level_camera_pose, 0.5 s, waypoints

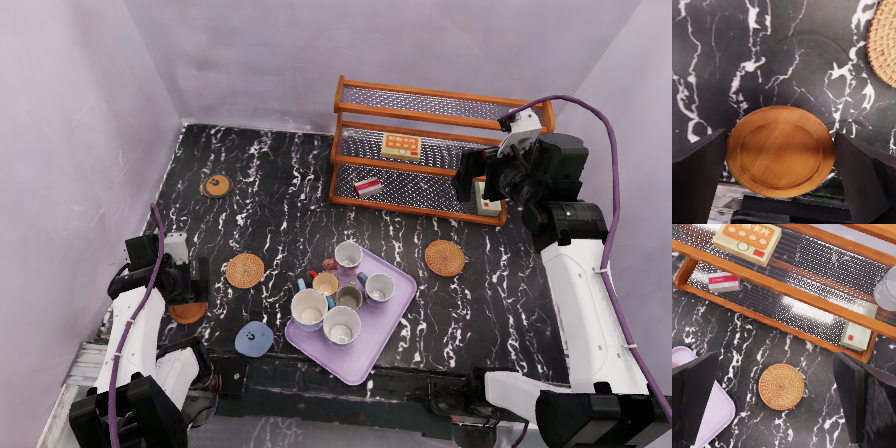R 290 570 449, -21 46 86, 97 0 24, 90. L -341 835 290, -5 91 42, 99 0 11, 86. Camera 893, 1 86 50, 100 -1 0
R573643362479546586597500524090 L415709322495591542599500511086

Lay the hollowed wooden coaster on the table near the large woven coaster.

R573642362479546586597500524090 L459708346495591542600501509075
